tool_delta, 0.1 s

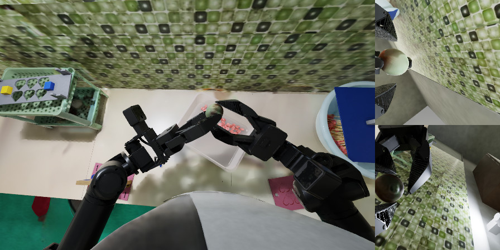R 42 324 117, -87 -17 46, 49 -49 72, 44. L 53 325 115, 86 -33 39, -10 -85 -52, 66. Camera 607, -6 96 26, 100 6 0

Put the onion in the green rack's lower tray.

R500500500500500500456 L501500505500500500499
